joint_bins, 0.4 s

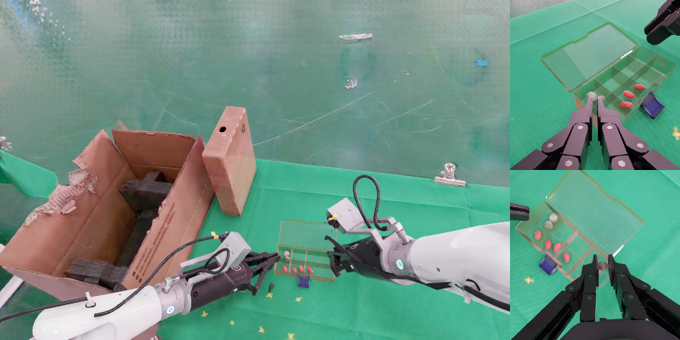R joints 87 -74 -92 56 -105 -35 86, 559 6 57, 39 39 -84, 71 -71 0, 13. L joints -46 64 20 -35 64 45 21, 533 140 40, 64 -57 -52, -67 -75 0, 4. Camera 227 28 725, 62 24 -75, 22 -97 -12

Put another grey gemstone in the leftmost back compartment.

117 116 127 129 96 146 156 0 128 128 128 128 128 128 128 9
